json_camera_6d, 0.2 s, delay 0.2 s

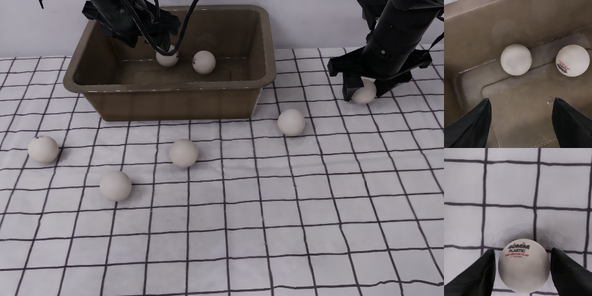R 224 -93 652, 0 43 90, 99 -10 5, 43. L -114 -168 647, 20 25 95, 94 24 -26, 50. Camera 443, -3 -69 -73
{"right": {"position": [0.224, -0.093, 0.652], "rotation": [-0.113, -0.899, 0.424, 0.994, -0.101, 0.050], "gripper": 0.043}, "left": {"position": [-0.114, -0.168, 0.647], "rotation": [0.291, -0.939, 0.185, 0.935, 0.238, -0.263], "gripper": 0.050}}

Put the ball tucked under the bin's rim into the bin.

{"right": {"position": [0.223, -0.094, 0.655], "rotation": [-0.114, -0.900, 0.421, 0.994, -0.104, 0.045], "gripper": 0.031}, "left": {"position": [-0.121, -0.143, 0.588], "rotation": [0.331, -0.914, 0.234, 0.921, 0.259, -0.291], "gripper": 0.050}}
